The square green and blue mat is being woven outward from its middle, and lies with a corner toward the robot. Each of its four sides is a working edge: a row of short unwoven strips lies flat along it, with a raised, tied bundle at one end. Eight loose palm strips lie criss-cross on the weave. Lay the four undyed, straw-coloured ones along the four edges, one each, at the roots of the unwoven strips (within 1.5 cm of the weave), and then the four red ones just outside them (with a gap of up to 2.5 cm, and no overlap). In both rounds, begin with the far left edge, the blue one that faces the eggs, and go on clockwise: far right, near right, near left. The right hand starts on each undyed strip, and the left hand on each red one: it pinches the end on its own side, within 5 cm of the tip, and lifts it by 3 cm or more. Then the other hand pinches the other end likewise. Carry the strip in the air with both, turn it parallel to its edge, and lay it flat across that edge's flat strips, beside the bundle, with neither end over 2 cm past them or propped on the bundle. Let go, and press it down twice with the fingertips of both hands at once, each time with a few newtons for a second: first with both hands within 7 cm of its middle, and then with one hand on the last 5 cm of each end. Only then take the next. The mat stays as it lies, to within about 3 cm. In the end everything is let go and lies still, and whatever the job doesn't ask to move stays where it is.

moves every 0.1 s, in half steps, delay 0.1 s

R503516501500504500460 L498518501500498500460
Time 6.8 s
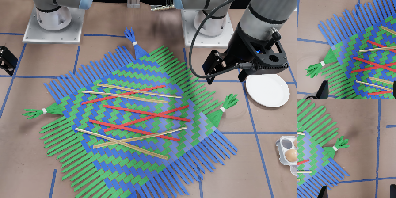C559 R406628342494599514400493503088 L558624336495600494401494484088

R506534504500506500460 L495534504500496500460
R527570516498526501460 L481572515503478503460
R548602529496546502490 L466604527506462504490
R573622544493570503460 L448626541509442505460
R589630556491588504469 L436640551511428506468
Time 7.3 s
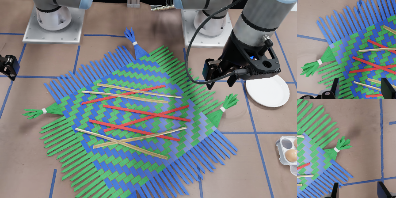C559 R409635344495599514401493513053 L556631338495600494403493476054

R602630563489600505480 L427640557512420508480
R608626567488606503480 L423638562512414508480
R611622570488608503493 L422634564514412507490
R613620569488610503500 L420632565514410507500
R613620569488610503500 L418630566514410507500
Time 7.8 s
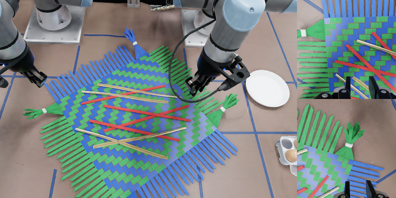C559 R424655353499599510420493560027 L545652346493600498421493439028

R613620569489612505500 L418630566515410509500
R614624571489612505500 L418634566515410509500
R614630571489612505500 L418640566515408509500
R606640568490604502500 L424648564512414508500
R597646563490598502500 L428654559512420508500
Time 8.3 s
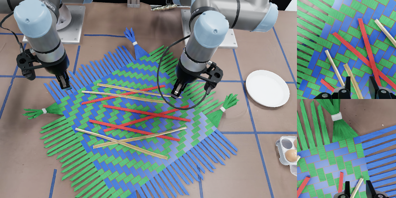C559 R441674363500600504467496594027 L533672356489599501458496409028

R573630548492574502500 L446636545509440505500
R552612536496552500500 L462616533506458504500
R531576523498532501500 L477580522503474503500
R517548512498518501500 L488550512503486501500
R510526507500508500500 L494526507501494502500
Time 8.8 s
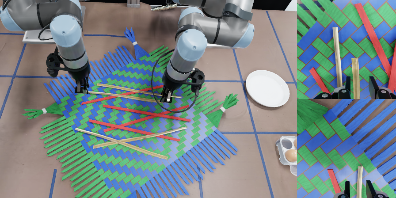C559 R451692369500600501503499600027 L526691362486599502487500401028

R503512503 L497514503
R503506501 L498506501
hold
hold
hold
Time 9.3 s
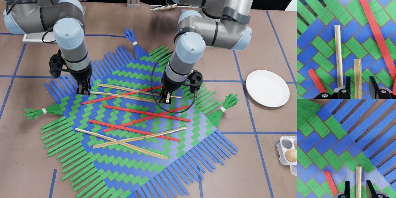C559 R452694370500600501505499600027 L525693363485599502488500401028

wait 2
R496508502500504500500 L501508502499496498500
R494516505500506500500 L503518503499492498500
R494524505500506500500 L503526503501492497500
R495528502 L503530503
R496522502 L501524502
R497516499 L501516502
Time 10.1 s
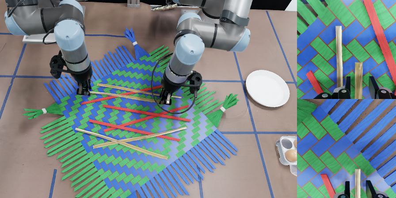C559 R451697371500600501507499600027 L525696363486599501492500400028

R497510499 L500510500
R497504499 L500504500
hold
hold
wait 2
R500500500498500501473
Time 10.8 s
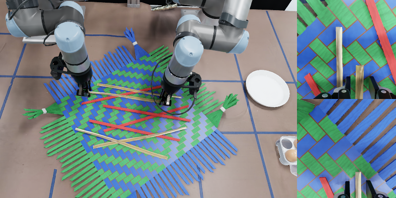C559 R451698370500600501508499600027 L525697363486599502492501400028

R498500501498500501473
R500500500500500500473
hold
R500488500500500500488
R500476500500500500492
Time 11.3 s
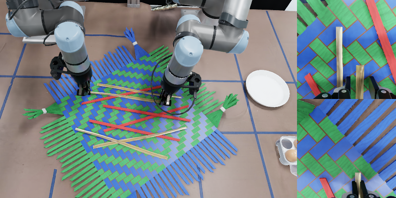C559 R451698371500600500508500600008 L525697363486599502492500400028

R500458500500500500492
R501444497500500500492
R501442497
R501444497
R500460500
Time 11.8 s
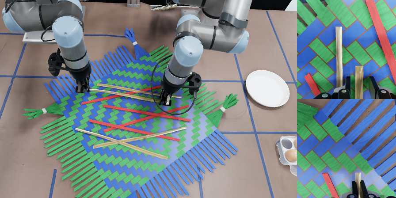C559 R451692371500600501508499600008 L525697363486599502492500400028

R500472500
R500484500
R502492499
R501496497
hold
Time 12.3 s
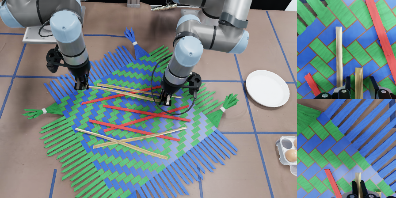C559 R451689371500600501508499600008 L525697363486599502492501400028

hold
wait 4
L501500502498500501473
L501502502498500501473
L501502502500500500473
hold
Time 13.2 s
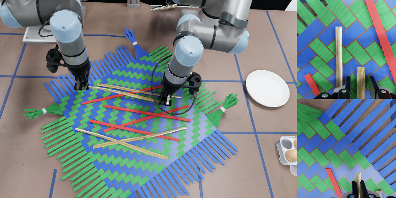C559 R451688370500600500508500600008 L525697363486599501492500400021

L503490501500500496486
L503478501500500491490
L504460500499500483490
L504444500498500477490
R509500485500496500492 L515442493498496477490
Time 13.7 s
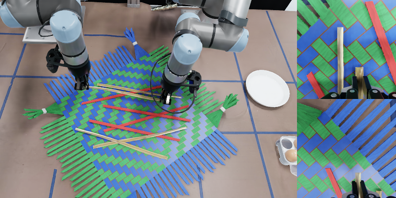C559 R451688370500600501508499600008 L526695363489599501492500400011

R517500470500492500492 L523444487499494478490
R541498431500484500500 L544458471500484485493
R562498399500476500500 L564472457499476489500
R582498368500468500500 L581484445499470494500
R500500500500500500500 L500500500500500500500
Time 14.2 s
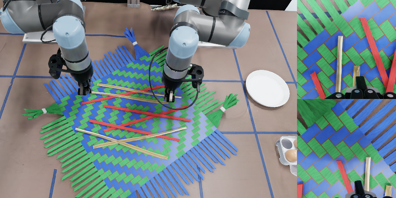C559 R455688363500600500502500600000 L531688360499600500498500400001

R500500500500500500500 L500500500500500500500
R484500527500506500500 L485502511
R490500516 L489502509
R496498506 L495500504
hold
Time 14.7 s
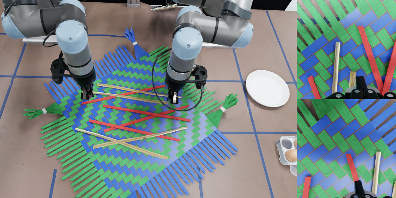C559 R456688361500600501500499600000 L532688360499600500500500400001

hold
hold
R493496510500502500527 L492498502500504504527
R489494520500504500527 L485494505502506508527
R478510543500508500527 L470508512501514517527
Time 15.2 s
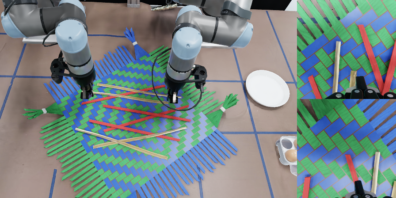C559 R456688362500600500501500600000 L532688360499600500499500400001

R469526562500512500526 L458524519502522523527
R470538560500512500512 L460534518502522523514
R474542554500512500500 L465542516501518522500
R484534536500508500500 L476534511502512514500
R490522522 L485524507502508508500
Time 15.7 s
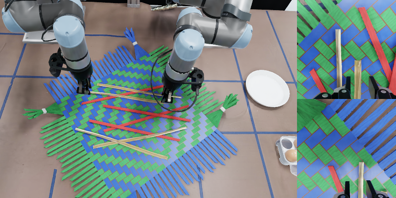C559 R452692369500600500506500600027 L526691362489599502490500401028

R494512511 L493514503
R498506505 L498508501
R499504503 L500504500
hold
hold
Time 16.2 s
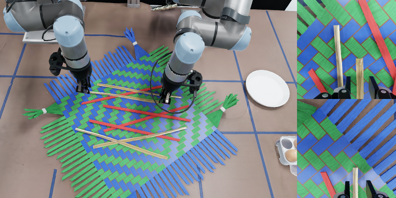C559 R451694371500600500508500600027 L525693363486599502487500401028

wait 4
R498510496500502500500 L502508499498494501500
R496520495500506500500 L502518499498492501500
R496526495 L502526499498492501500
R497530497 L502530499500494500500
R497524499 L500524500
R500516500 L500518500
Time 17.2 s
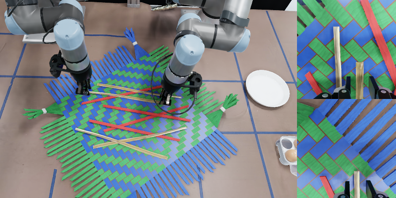C559 R451697371500600500510500600027 L525696362486599501490500401028

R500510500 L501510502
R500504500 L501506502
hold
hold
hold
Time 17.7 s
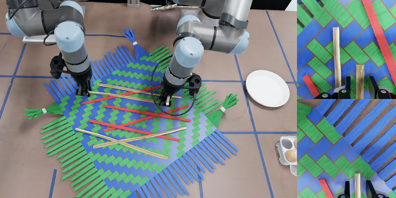C559 R451698371500600500510500599027 L525698362486599502490500400028

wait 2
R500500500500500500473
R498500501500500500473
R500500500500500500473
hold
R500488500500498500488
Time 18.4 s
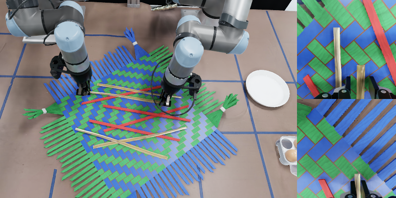C559 R451698371500600500510500599010 L525698363486599502490500400028

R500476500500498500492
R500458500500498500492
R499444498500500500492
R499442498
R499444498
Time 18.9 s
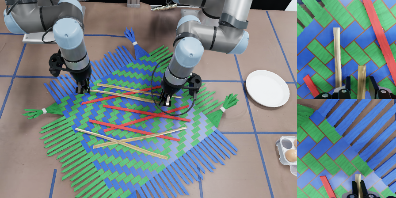C559 R451694371500600501510499600008 L525698363486599502490500400028

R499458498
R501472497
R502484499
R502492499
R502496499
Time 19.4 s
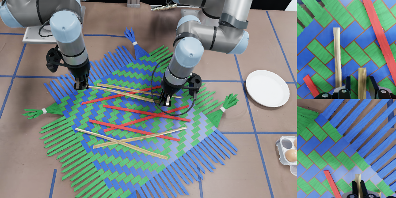C559 R451689371500600501510499599008 L525698363486599502490500400028

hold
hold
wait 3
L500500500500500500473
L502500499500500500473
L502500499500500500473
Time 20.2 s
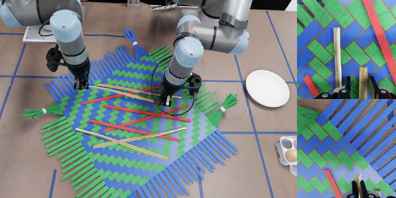C559 R451688371500600501510499599008 L525698363486599502490500400028

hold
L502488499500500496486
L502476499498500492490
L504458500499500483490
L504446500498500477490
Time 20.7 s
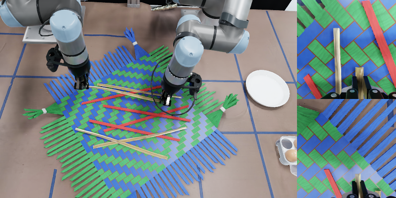C559 R451688371500600501510499599008 L526697362487599502490500400011

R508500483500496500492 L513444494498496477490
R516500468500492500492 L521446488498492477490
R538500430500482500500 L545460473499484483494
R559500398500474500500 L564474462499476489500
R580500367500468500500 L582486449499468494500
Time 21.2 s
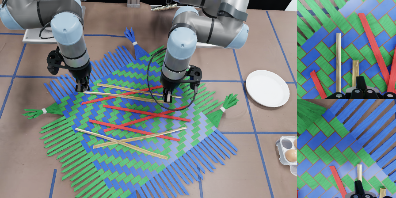C559 R453688367500600500507500600000 L529689361498600501494500400000

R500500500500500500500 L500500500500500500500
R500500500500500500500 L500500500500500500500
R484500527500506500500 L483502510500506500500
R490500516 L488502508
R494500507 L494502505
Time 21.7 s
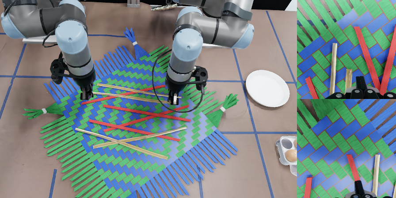C559 R456688361500600500502500600000 L532688358500600500498500400001

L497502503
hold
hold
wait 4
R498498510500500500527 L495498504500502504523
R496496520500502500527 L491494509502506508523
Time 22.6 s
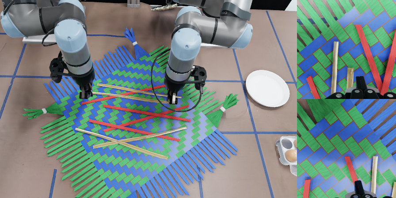C559 R456688362500600500502500600000 L532688359500600500498500400001

R488510541500504500527 L478508519502512519523
R481526559500506500526 L469524528501516526523
R482536557500506500512 L468534526501516526511
R483542550 L473540523501514522500
R489534534 L481530515500510515500
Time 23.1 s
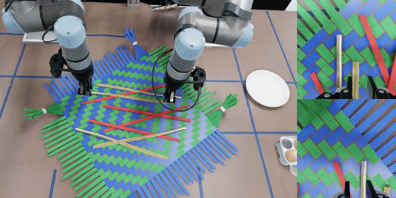C559 R454690368500600500504500600027 L529690362491600501492500400024

R494522520 L489522509502506508500
R496514511 L494512505
R498508505 L496506502
R499504503
hold
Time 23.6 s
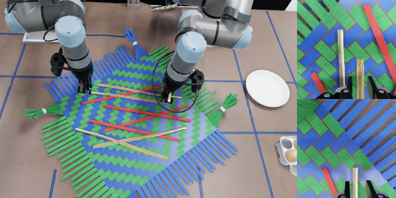C559 R453693371500600500505500600027 L527693363486599502489500401024

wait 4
R499510498500504500500 L501508497498496501500
R498520495 L503518497498494501500
R498528495 L503526497
R498532496 L503532501
R499524498 L503524501
R500516500 L501518502
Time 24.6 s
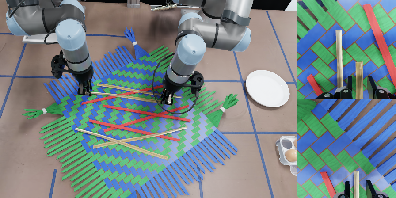C559 R452697370500600500507500600027 L527696363486599501491500400024

R500510500 L501510502
R500504500 L501506502
hold
hold
hold
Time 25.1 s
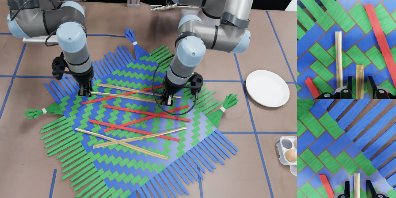C559 R452698371500600500507500600027 L527698363486599501491500400024

hold
hold
hold
hold
R500496500
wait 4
R501498497500502500473
R499498498500502500473
R499500498500502500473
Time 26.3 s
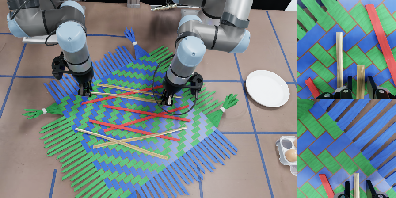C559 R452698371500600500507500600027 L527698363486599501491500400024

hold
R500488500500500500488
R500478500500500500493
R500460500500500500493
R500446500500500500493
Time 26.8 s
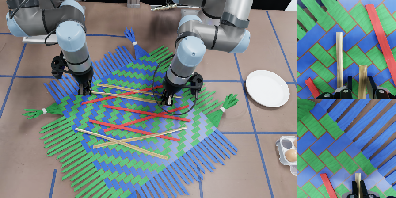C559 R452697370500600500508500600008 L527698363486599501491500400024

R500444500
R501446502
R501462502
R501476502
R501486502
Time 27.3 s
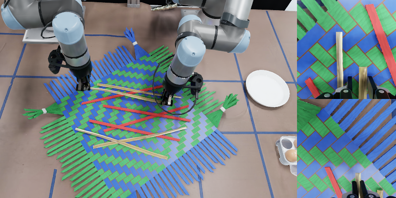C559 R452689370500600500508500600008 L527698363486599501491500400024

R501494502
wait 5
L500498500
hold
hold
hold
hold
L500498500502500499477
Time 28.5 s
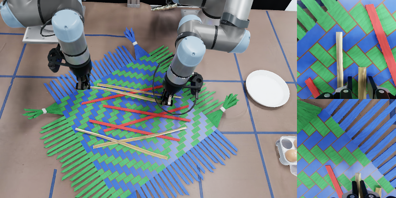C559 R452688370500600500508500600008 L527698363486599501491500400024

L502498499502500499477
L502498499500500500477
hold
L502492499499500498489
L502486499500500496490
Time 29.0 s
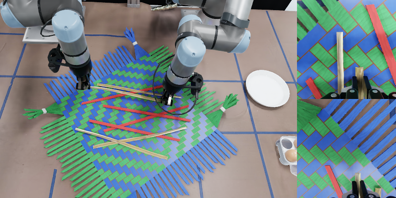C559 R452688371500600500508500600008 L527698363486599502491500400011

L504474498499500489490
L504462498500500485490
L504452498498500481490
L504446498496500477490
L502452499497500479490
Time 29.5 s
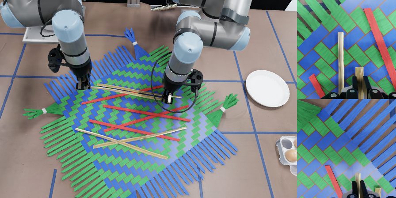C559 R452688371500600500508500600008 L527694363491600501491501400011

L502458499499500483490
L500472500499500487490
L500482500499500494490
L500490500
L500494500
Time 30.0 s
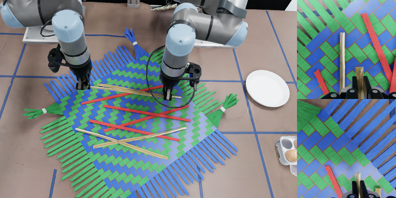C559 R452688371500600500508500600008 L528688363499600501492500400011

hold
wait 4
R504500489500498500493 L505500496
R511500480500496500493 L512500492500496500490
R524500456500490500493 L526502484500490500490
R537500437500484500493 L539502475500486500490
